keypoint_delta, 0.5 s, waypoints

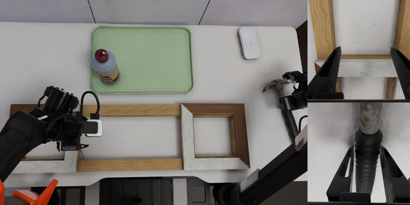R 535 859 183, -1 100 0, 98 1 22, 33. L -162 755 69, 35 94 1, 2 0 -100, 68. Camera 873, 5 98 22, 100 -6 0

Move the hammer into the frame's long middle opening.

R497463496532500510468499495 L500500500500500504500500495
